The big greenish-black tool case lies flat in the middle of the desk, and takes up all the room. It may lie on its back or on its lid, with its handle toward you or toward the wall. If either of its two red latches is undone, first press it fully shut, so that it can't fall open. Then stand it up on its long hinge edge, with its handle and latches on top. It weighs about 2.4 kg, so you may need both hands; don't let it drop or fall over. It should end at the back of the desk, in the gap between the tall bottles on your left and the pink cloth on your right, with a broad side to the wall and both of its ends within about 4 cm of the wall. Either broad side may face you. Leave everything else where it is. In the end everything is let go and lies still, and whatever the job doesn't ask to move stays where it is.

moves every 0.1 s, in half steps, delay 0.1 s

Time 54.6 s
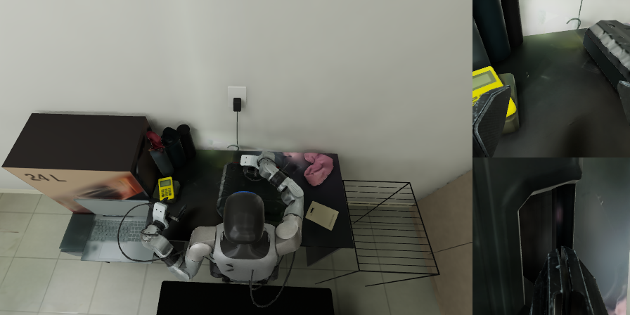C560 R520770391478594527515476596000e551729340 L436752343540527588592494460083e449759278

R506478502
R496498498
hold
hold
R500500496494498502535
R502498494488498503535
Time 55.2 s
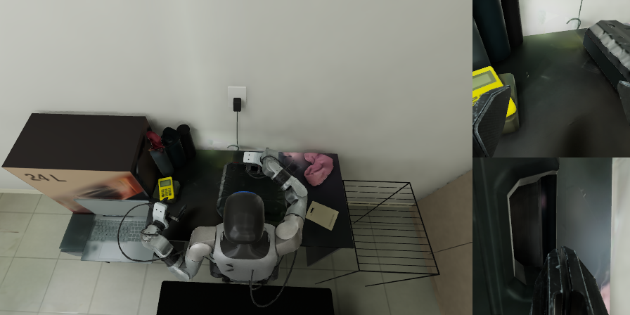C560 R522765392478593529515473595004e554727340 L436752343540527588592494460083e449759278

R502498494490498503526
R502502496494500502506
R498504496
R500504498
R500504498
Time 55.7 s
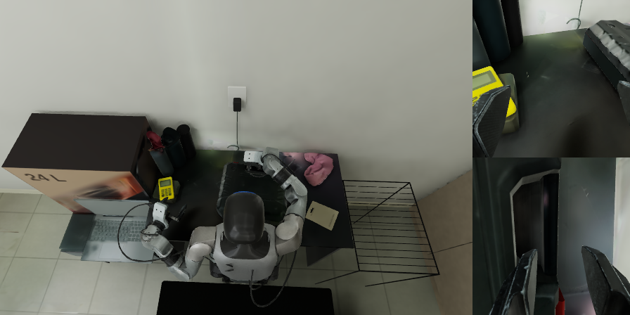C560 R522764391478594526514477596034e554726341 L436752343540527588592494460083e449759278

hold
hold
hold
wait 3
R496518504496500500500
R491538509
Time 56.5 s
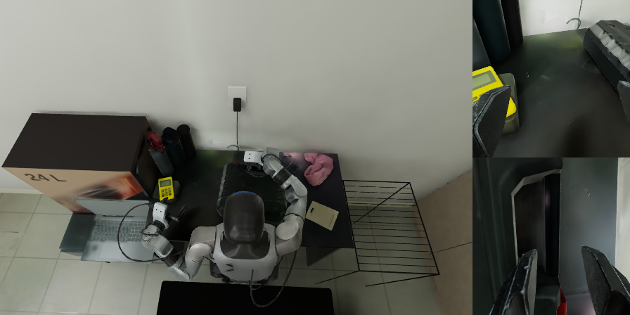C560 R522765391477594525514478596034e553726341 L436752343540527588592494460083e449759278

R489552511492500501500
R489554511494500500500
R495534508
R492530507496500500500
R492530507
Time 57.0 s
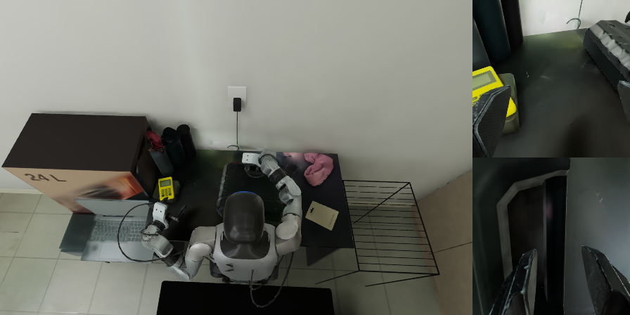C560 R520774393477595522515482597034e548729341 L436752343540527588592494460083e449759278

R488534507
R495518508
R494514506500498498500
R494510506
R490512505
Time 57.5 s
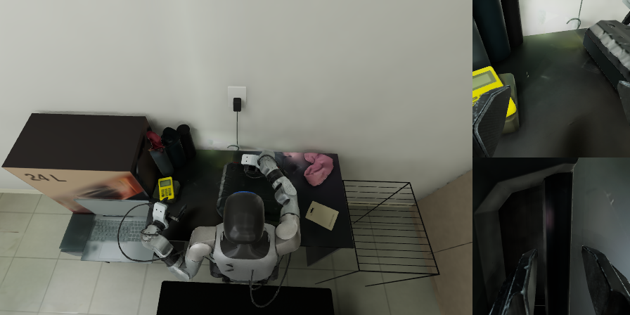C560 R519780394477595520516484597034e545730341 L436752343540527588592494460083e449759278

R492512505500498500500
R490512505
R492512507
R494506504
R496500504
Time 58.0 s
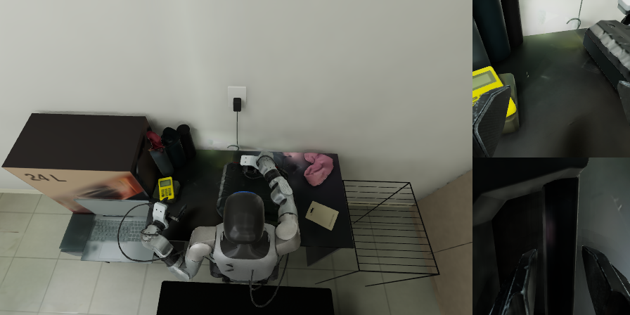C560 R518783395476595519516485598034e541730342 L436752343540527588592494460083e449759278

Re490492503
hold
hold
hold
R498500500500498498466
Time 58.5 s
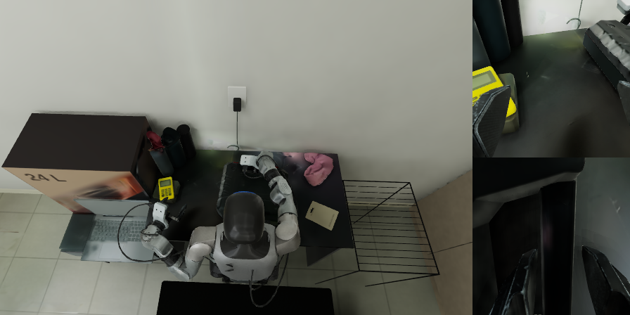C560 R518783395476595519516484598034e540729342 L436752343540527588592494460083e449759278

R498500500500498498466
R500500506502498498479
R501500508504498498481
R501500508504500500481
R502498506504500500481
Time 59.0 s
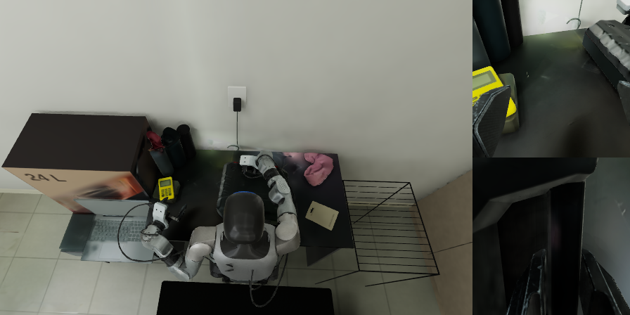C560 R517783394476596516515487598020e539728342 L436752343540527588592494460083e449759278

R502500506
R502498506
R502500504
R502500504
R502498504
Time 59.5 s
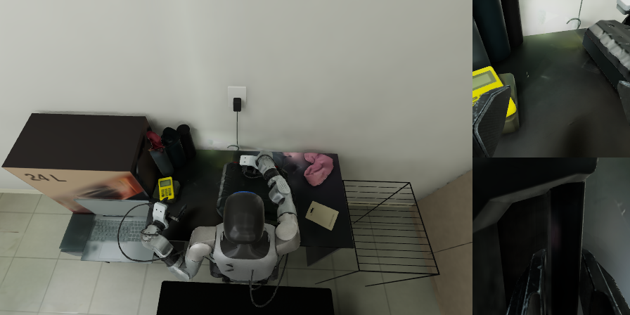C560 R517783394476596517515487598020e539728342 L436752343540527588592494460083e449759278

R502498504
R502500504
R502500504
R502500504
R502500504
R502500504
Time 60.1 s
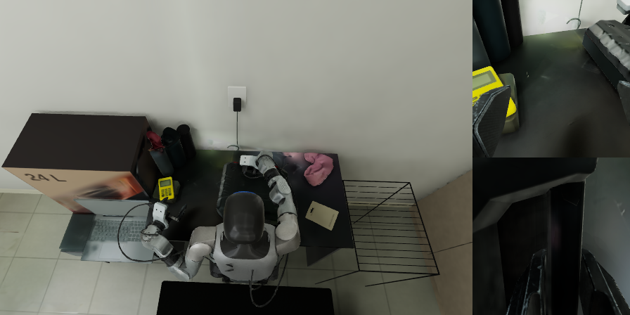C560 R517783394475595517515487598020e540729342 L436752343540527588592494460083e449759278

hold
R502500504
R501464510516500499490
R499428516532500500490
R497392520544500499490
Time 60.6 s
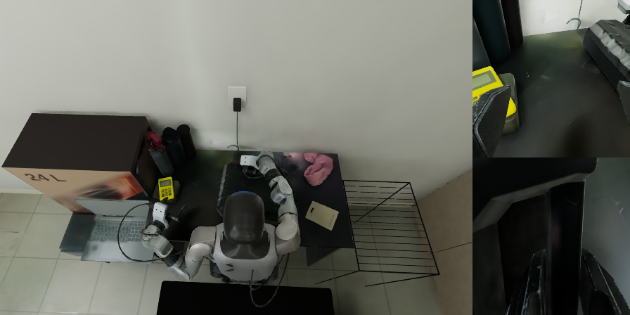C560 R518782394475595520515484597020e542729342 L436752343540527588592494460083e449759278

R490370525550498496490
R488358529552500496490
R490354527552500496490
R494356527552502498490
R496356530554502498490
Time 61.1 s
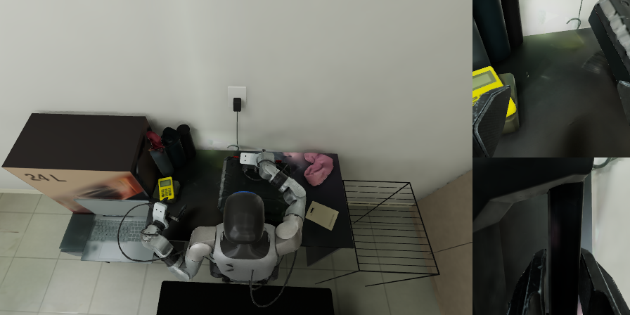C560 R518764396479587545513457589019e553728340 L436752343540527588592494460083e449759278

R498362532554504498490
R501364536558504498490
R503364540560504498490
R505364542562504500490
R507366542564506499490
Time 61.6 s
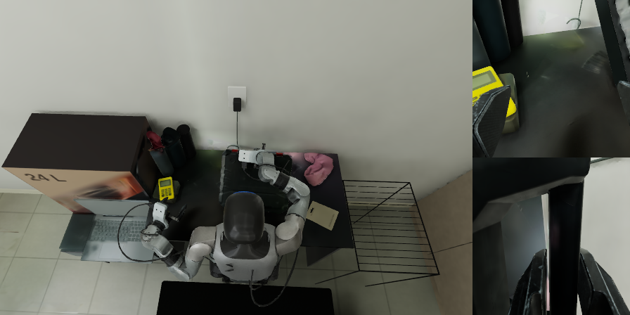C560 R518747400482572567509434574019e556725340 L436752343540527588592494460083e449759278

R509366539566506499490
R509366537566506499490
R511366535566506499490
R512368531566506501490
R512370527568506501490
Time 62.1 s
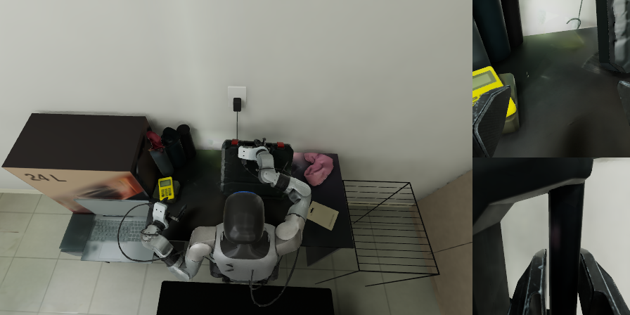C560 R518734405484549586506414551019e557724340 L436752343540527588592494460083e449759278

R512372521568506501490
R513372517568506501490
R513380511568506501490
R511384507570504501490
R512390501570506503490
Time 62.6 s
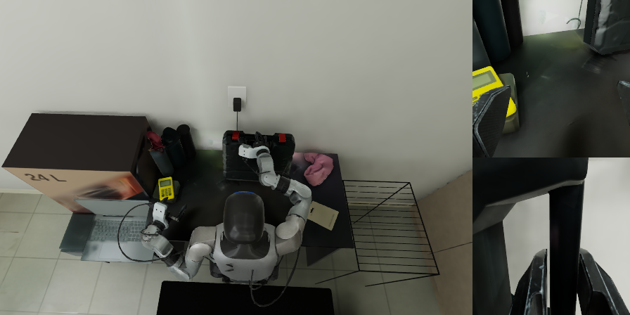C560 R519725409486521597503403522018e558727339 L436752343540527588592494460083e449759278

R510392495570504501490
R509390489572506501490
R513384487574506501490
R510388501560500504490
R507388516546494505490
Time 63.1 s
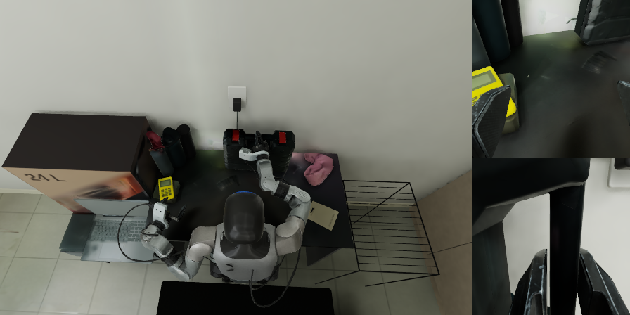C560 R519722409485496599500400495018e558734336 L436752343540527588592494460083e449759278

R506392528537490507490
R506394532531488510490
R510392527531494510490
R512394521531500510490
R511392519533504510490
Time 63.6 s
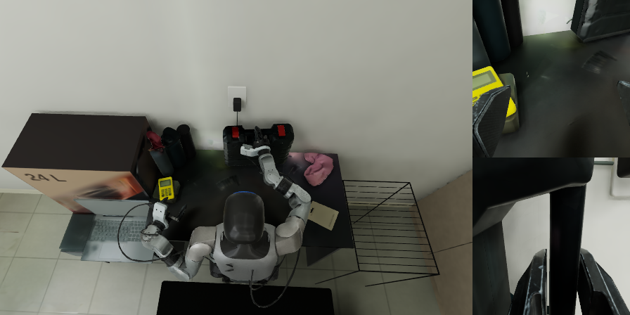C560 R518722416476493597501400493018e558733336 L436752343540527588592494460083e449759278

R511392519533504510490
R511418513523504506490
R510442505512504505490
R508460503504504504490
R508474503500504502490
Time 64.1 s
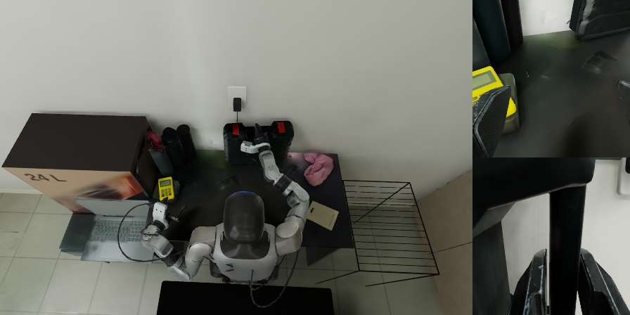C560 R518722419476493597501400493019e557732337 L436752343540527588592494460083e449759278

R508484505496504502490
R508482505
R508492505494504502490
R508498505492504501490
R508504505490504501490
